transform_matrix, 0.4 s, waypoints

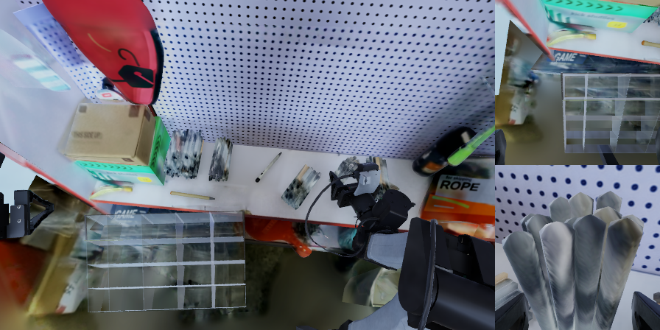R 418 -325 70, 96 14 -26, 15 -99 0, 72. L 266 358 297, 45 -1 -89, 0 -100 1, 98. Camera 108 -30 706, 48 -2 -88, -5 -100 0
right matrix: 0.253 0.146 0.956 0.418 0.036 -0.989 0.142 -0.325 0.967 -0.001 -0.256 0.070; gripper: 0.072
left matrix: 0.895 0.004 0.447 0.266 0.009 -1.000 -0.011 0.358 0.446 0.014 -0.895 0.297; gripper: 0.098

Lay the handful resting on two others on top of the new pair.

right matrix: 0.253 0.142 0.957 0.418 0.032 -0.990 0.138 -0.325 0.967 -0.004 -0.255 0.070; gripper: 0.068
left matrix: 0.894 0.003 0.448 0.266 0.009 -1.000 -0.011 0.358 0.448 0.014 -0.894 0.297
